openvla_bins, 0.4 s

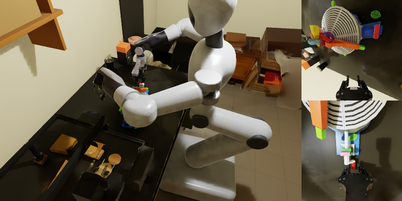R -79 -136 1489, -4 84 53, -97 -16 18, 28. L -282 -27 1203, -20 27 94, -35 88 -32, 32. Camera 976, 0 -72 -69

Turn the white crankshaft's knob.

128 115 120 128 128 128 111 128 128 128 128 128 128 118
